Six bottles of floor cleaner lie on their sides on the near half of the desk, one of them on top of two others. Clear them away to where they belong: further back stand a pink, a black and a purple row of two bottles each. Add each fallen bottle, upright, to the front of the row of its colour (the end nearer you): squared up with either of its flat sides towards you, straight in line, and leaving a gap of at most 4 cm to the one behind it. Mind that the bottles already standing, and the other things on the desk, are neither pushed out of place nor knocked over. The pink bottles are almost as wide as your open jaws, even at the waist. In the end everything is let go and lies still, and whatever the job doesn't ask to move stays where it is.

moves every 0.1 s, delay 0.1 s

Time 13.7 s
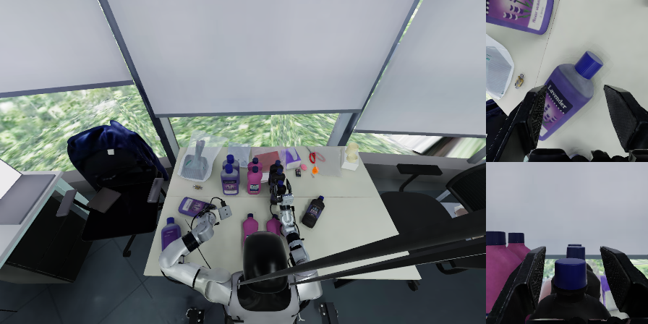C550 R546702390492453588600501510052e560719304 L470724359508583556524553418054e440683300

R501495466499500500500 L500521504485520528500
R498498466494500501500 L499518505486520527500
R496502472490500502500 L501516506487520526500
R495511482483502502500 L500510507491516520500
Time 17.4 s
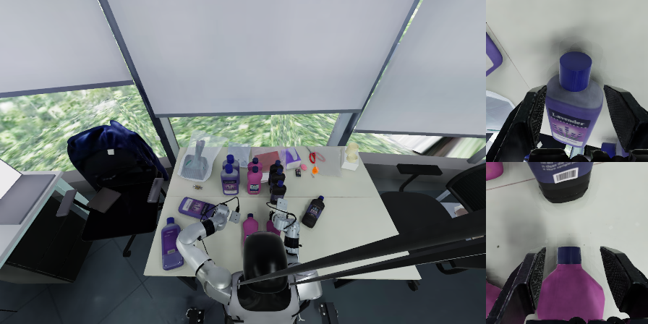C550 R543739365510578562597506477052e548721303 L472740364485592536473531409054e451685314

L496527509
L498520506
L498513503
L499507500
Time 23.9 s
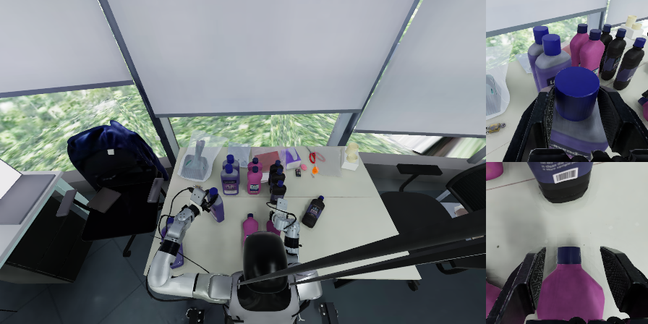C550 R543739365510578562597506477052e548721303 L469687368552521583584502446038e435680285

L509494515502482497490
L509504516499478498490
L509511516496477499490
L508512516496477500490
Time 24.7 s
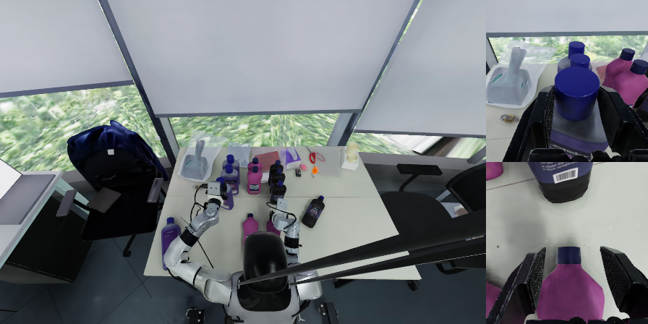C550 R543739365510578562597506477052e548721303 L476685379504518598600496497038e444690304

L510508517498473504490
L509506518499476506490
L508503517501479506490e541507526
L507505514502486507490e530507516
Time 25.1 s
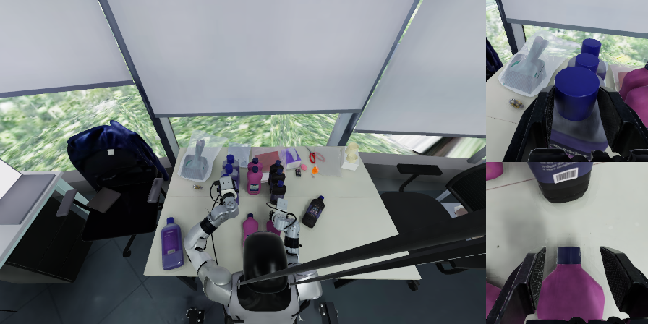C550 R543739365510578562597506477052e548721303 L480689386476523594596495526038e456694316

L507507510502492507490
L504504505504497507490
L505502502504500506490
L508497500504503506490
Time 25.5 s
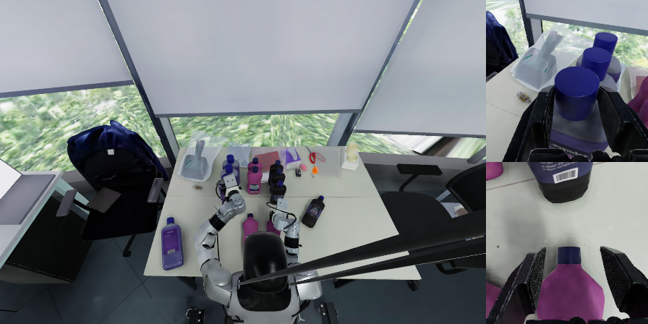C550 R543739365510578562597506477052e548721303 L479693388466523591593496536038e462696319

L510496500503504506490
L509494500503503506490
L509494499503503506490
L509494499503503506490
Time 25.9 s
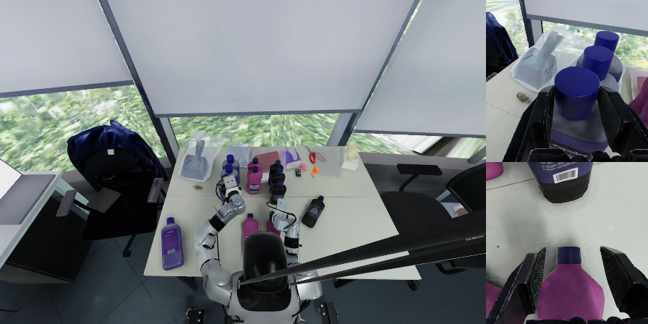C550 R543739365510578562597506477052e548721303 L480694389467523591594496535038e462697318

L509493499503503506490
L507494499502503505490
L505495500502502503490
L503496500
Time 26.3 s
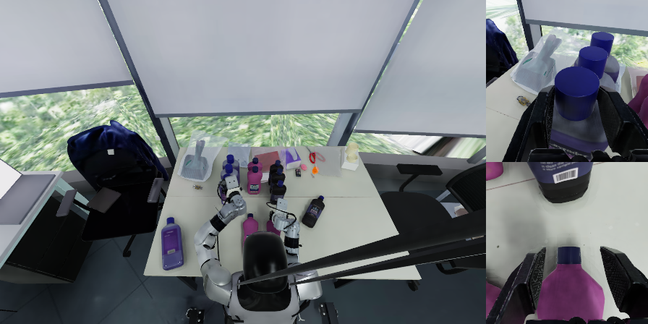C550 R543739365510578562597506477052e548721303 L482693388468520593595500533038e462697318

L501497500
hold
hold
hold
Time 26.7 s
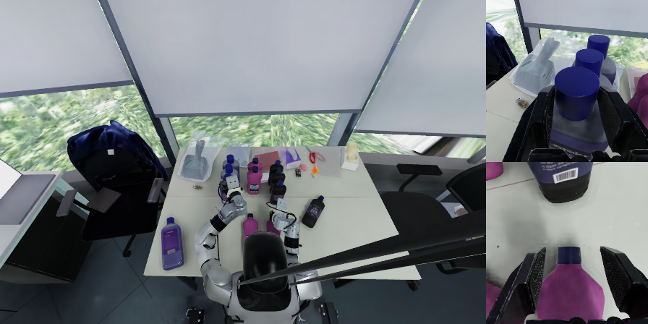C550 R543739365510578562597506477052e548721304 L482693388468519593595500532038e463697318

hold
R499506501494500501500 L500505500498500498490
R499512502489499503500 L501510501497500497490
R498520502484499504500 L501514501497500498490
R498525501482499504500 L501517500
R500526502485500503500 L500514500
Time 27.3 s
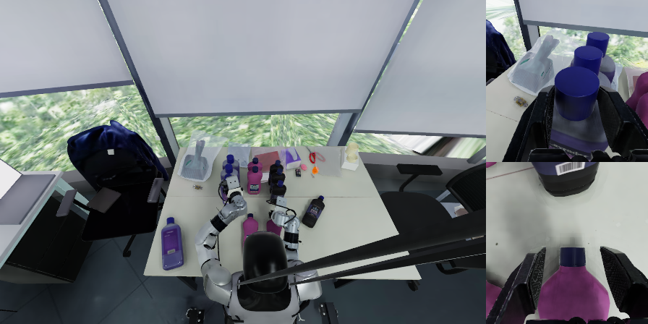C550 R542744366506586550597506478052e549718307 L483695388469521593595499532038e463698318

R500526503488500502500e516493509 L499509500
R500519502493500501500e515496504 L499505500
R498510502497500501500 L499505500
R494503501 L499505500
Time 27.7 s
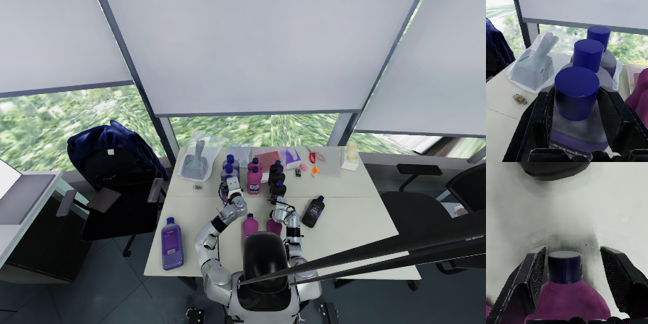C550 R543751366505591541597505477052e552716310 L483696388469521593595499532038e463698318

L499505500
R500501500499500500460 L499505500499500500526
R501500500499500500460 L499505500499500500526
R501500500500500500460 L499506499498500500522
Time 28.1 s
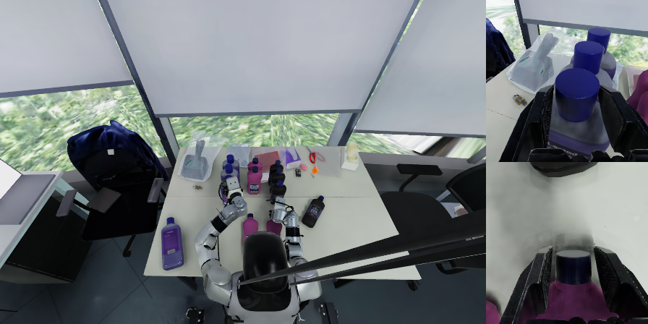C550 R542751366504591541597506477031e552716310 L482693389468518593594496533059e463698318

R501499501500500500469 L500514498495501501500
R501499501500500500469 L500514498495501501500
R501499501500500500469 L500510499497501501500
L501506499
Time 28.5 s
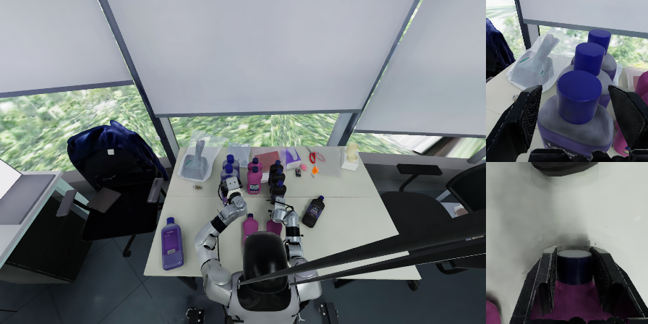C550 R542751366504591540597506477031e552716310 L482696389469520593595498532063e463699318

L501504500
hold
hold
hold
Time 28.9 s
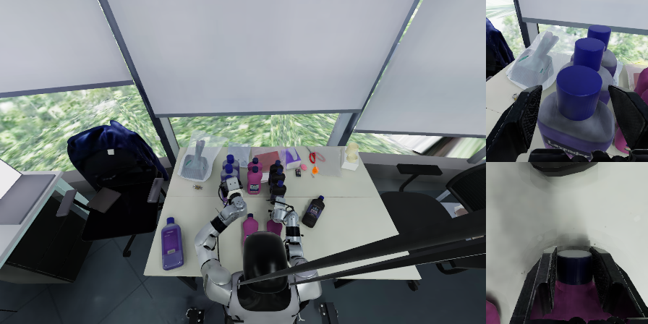C550 R542751366504591540597506477031e552716310 L482697388469521593595499532063e462699318

L501500494
L503499488502499500500
R500495500503500499490 L508497476504500501500
R500490500505500499490 L510496469506501502500
R499479500511500498490 L503496474505506502500e488514486
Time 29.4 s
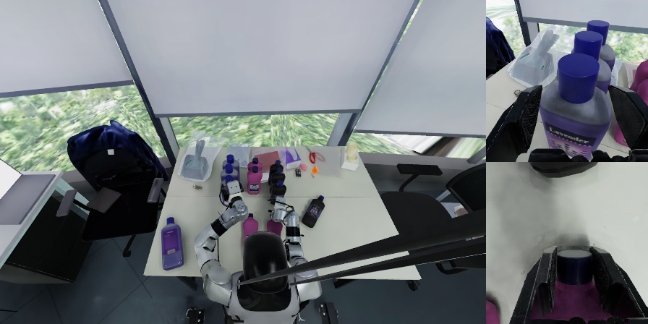C550 R543750367505590543597505477031e552717309 L485697382470519593595499531063e460701315

R496470500516499497490 L494497482502511501500e479509482
R495461500521499497490 L481498483499516500500
R495455501523498496490e503508489 L475499478496521499500
R495453500524498496490e507507490 L480503462494523498500
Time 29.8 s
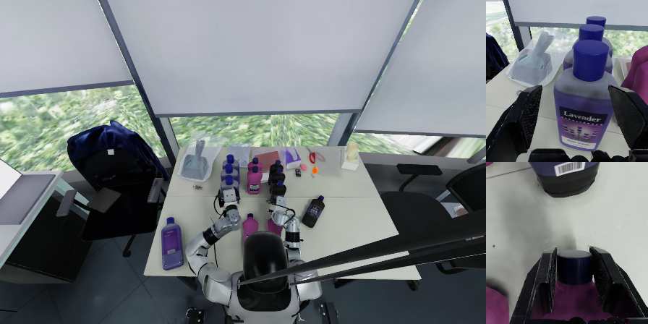C550 R543739367509579560598506479031e551719306 L477700375483520596599503517063e450701304

R492454499524497496490 L486500450494523496500
R491456498524497497490 L493494454498517495500
R494457499524498496490 L498487465501512495500
R497460499524499496490 L503485483504507496500
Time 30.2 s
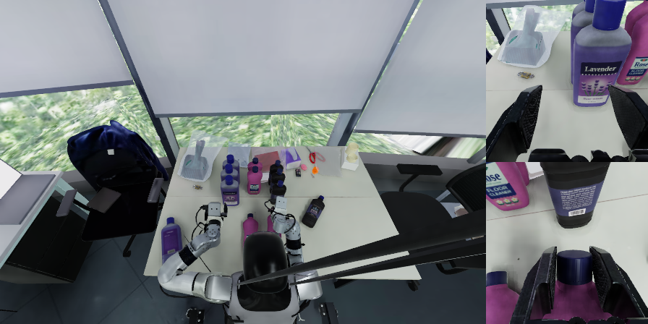C550 R541724367510559580599505484031e554721303 L471703359504530595600501496063e436693286

R497462498524499496490 L501485494504503498500
R497463498525499497490 L501489500504501498500
R498464498525499497490 L498497500
R499466498525499497490
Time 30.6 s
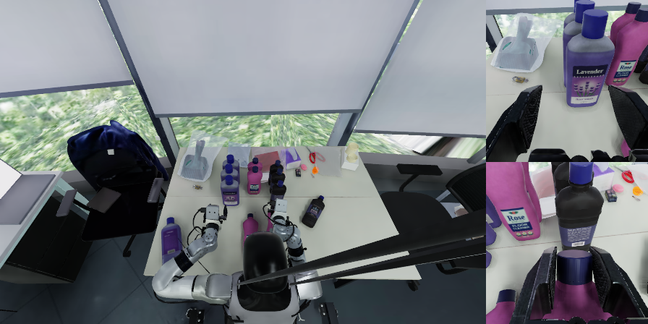C550 R540711367510534594599503488031e558722300 L472700357507526596600500493063e435691282

R500467498525499498490
R501468498525499499490
R501468498525499499490
R502470498526499499490
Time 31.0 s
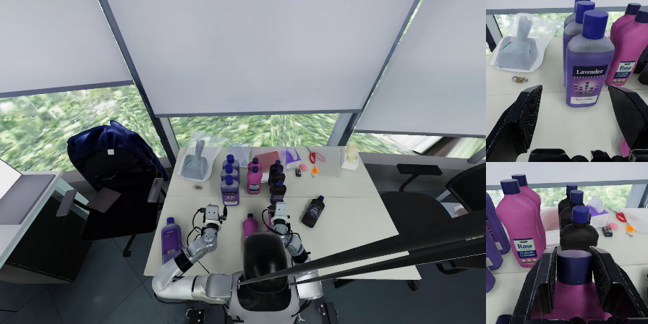C550 R539703366508508599600500492031e565723296 L472700357507526596600499493063e435691282

R504471497527499500490
R505474497528499500490
R506476497528499500490
R506479497526500500490
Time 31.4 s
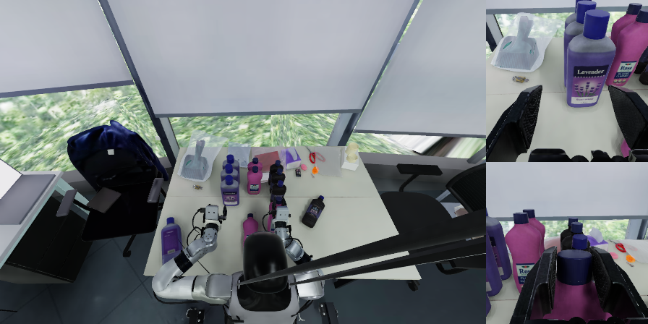C550 R540697366505481598600499495031e570722291 L471700357507526596600499493063e435691282

R506481496524500500490
R505484495519500501490
R505487495514500501490 Le501505501
R503488495509500501490 Le501505501
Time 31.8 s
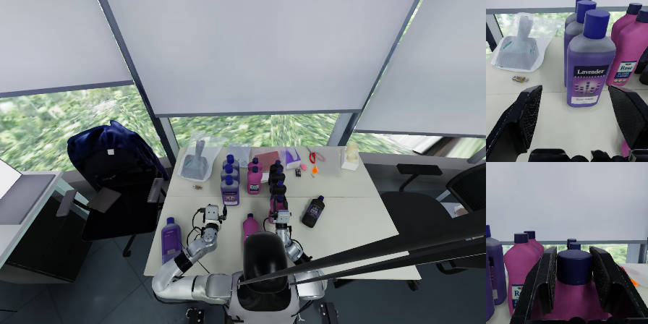C550 R541695366504464593600499496031e572722289 L471700357507526596600499493063e435691282

R503489496507501501490
R503490496506501501490
R503490496505501501490
R503490496505501501490
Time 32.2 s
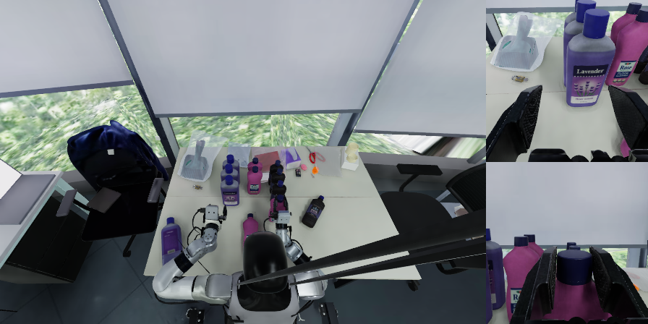C550 R541694366504461592600499495031e572722289 L472700357507526596600499493063e435692282

R502492497504501501490
R503493498503501501490
R502496499
R501499499
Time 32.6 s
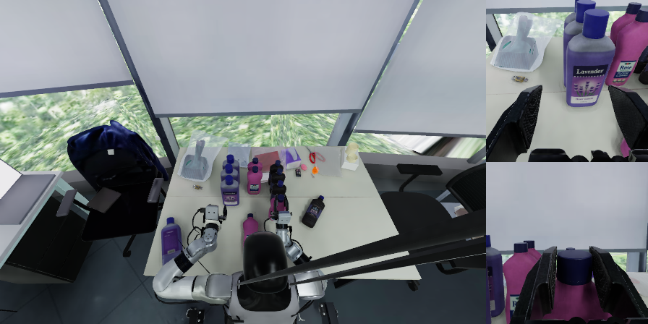C550 R542692365505458591600500495031e571722289 L472700357507526596600499493063e435692282

hold
hold
hold
hold
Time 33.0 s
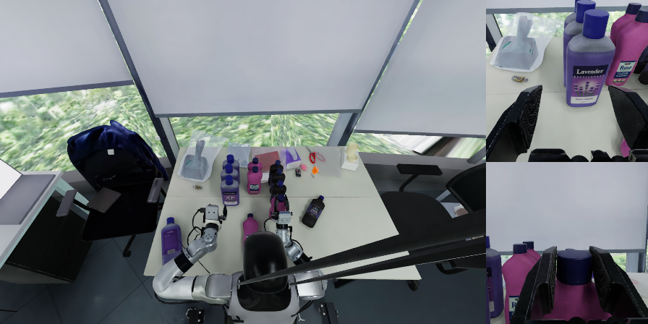C550 R542692365505458591600500495031e571722290 L472700357507526596600499493063e435692282

R498497501
R497494502
R489491512499498500490
R482490520499497501490
R471495534497496501490
R463502543495496500490
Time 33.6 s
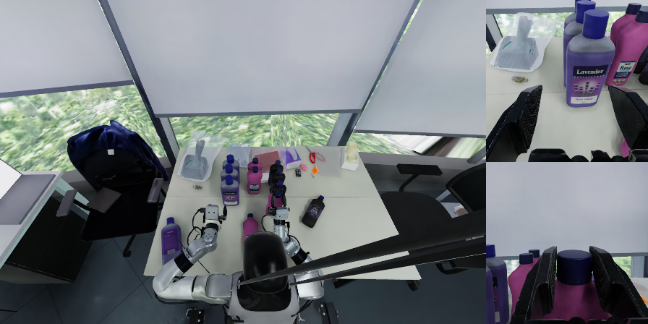C550 R536687371503456590600502497031e566721297 L472700357507526596600499493063e435692282

R458507548494496499490
R458508547495495498490
R465510539496496498490
R472511533497497499490
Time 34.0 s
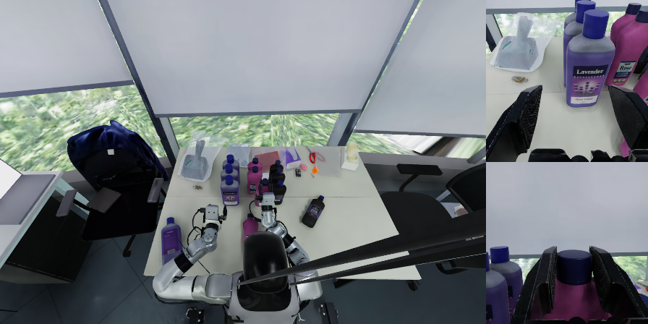C550 R521688386498460592600501503031e555717308 L472700357507526596600499493063e435692282

R482512523
R488512515
R494512507
R496509504
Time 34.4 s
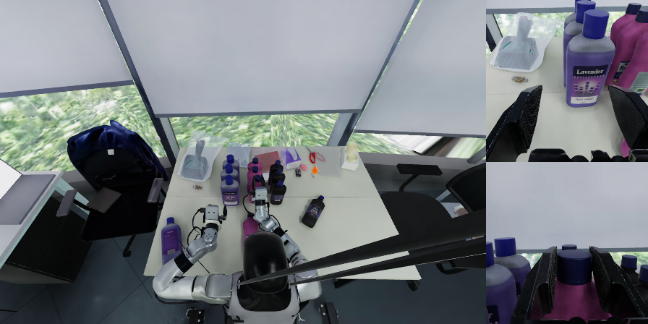C550 R517694393498463593600502503031e549714312 L472700357507526596600499493063e435692282

R496502501
R496497500
R496494500
R496494500
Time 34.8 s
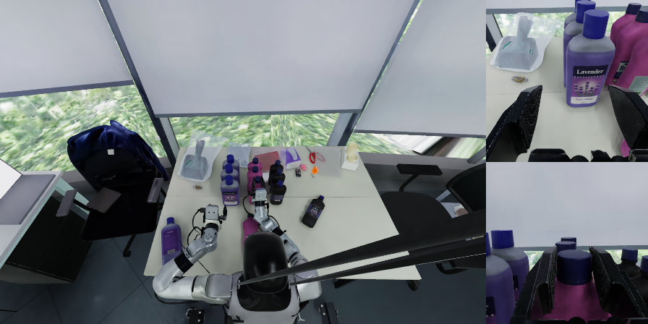C550 R517696393498463593600501503031e548714312 L472700357507526596600499493063e435692282

R496494500
R496494500
R496495500
R497497499
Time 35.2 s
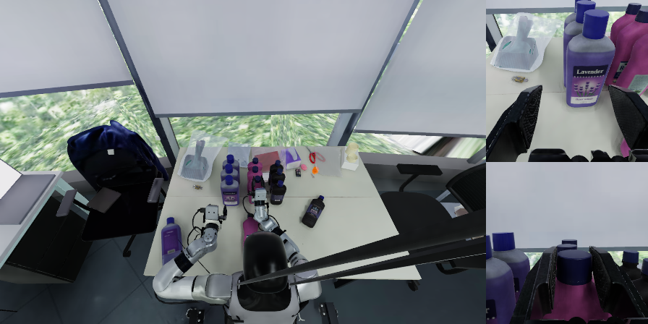C550 R517694393497462592600501504031e548714312 L472700357507526596600499493063e435692282

R498499499
hold
hold
hold
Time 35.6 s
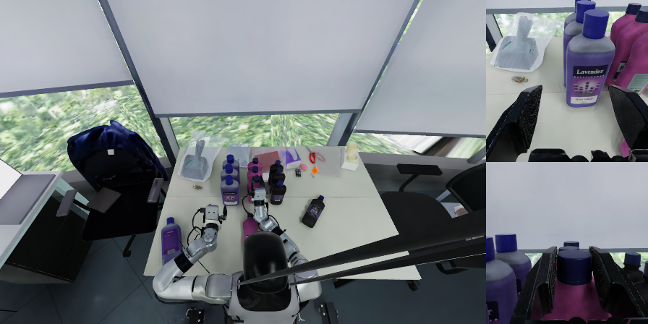C550 R516694393497462592600501504031e548714313 L472700357507526596600499493063e435692282

hold
R500504500
R500508500
R501509500
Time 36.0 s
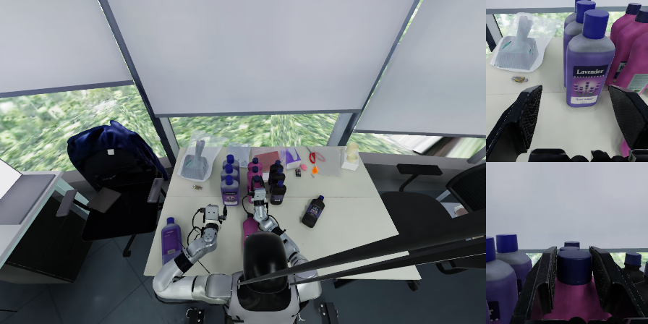C550 R516695393497462592600501504031e548714312 L472700357507526596600499493063e435692282

R501508500
R500505500
R500504500
R500503500
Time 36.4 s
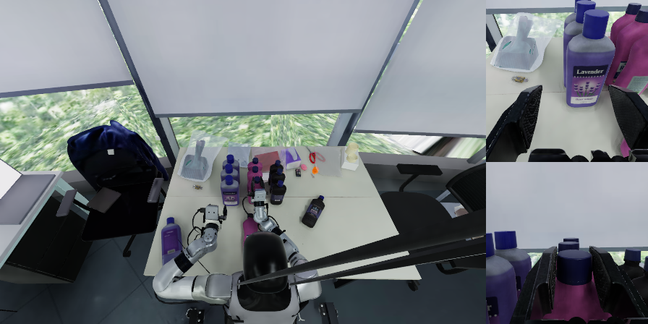C550 R516696393497461592600502504031e547714312 L472700357507526596600499493063e435692282

R500503500
R500503500499500499526
R499503500500500499526
R500504501499500499522
